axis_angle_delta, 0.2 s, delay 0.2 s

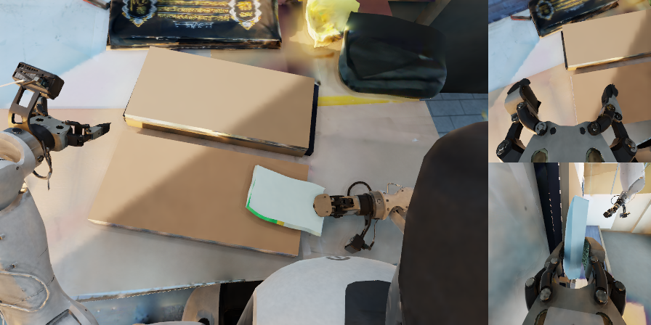R 288 -104 64, 0 99 -15, 0 15 99, 33. L 457 454 268, 77 -28 -58, -36 -93 -3, 120. Camera 100 194 868, 37 -13 -92, -6 -99 11

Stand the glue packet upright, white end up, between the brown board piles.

right position: 0.0 0.1 0.2; rotation: 0.98 0.16 -0.07 0.5; gripper: 0.0
